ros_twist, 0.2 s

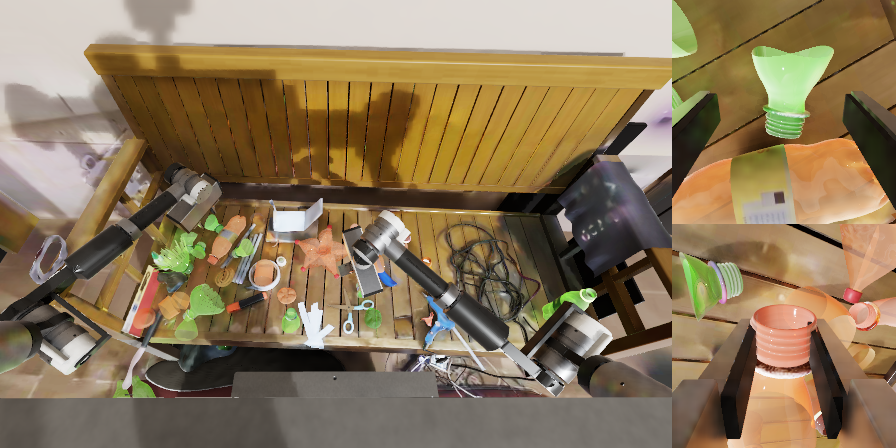R 510 -66 123, 33 -4 -94, 90 31 31, 19. L 694 394 85, 23 14 -96, 84 -52 13, 50. Base. Head 0 57. Camera 145 -1 905, 54 0 -84, 0 -100 0

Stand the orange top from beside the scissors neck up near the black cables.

right_twist: {linear: {x: 0.098, y: -0.142, z: 0.044}, angular: {x: 0.73, y: -0.62, z: -1.03}}
right_gripper: {position: 0.000}
left_twist: {linear: {x: 0.000, y: 0.000, z: 0.000}, angular: {x: 0.00, y: 0.00, z: 0.00}}
left_gripper: {position: 0.050}
cmd_vel: {linear: {x: 0.000, y: 0.000}, angular: {z: 0.00}}
head: {pan: 0.00, tilt: 0.00}
